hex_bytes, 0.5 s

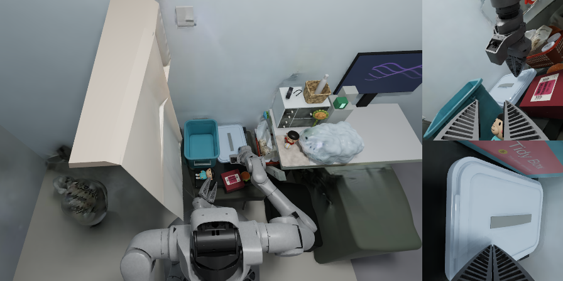R 181 1315 726, -9 76 65, -15 -65 74, 0. L 11 1228 487, 31 11 94, 68 67 -30, 36. Camera 1352, 0 86 52, 100 -1 0

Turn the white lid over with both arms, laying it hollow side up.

7FF7E4819800800800FFF800800800800800800B19
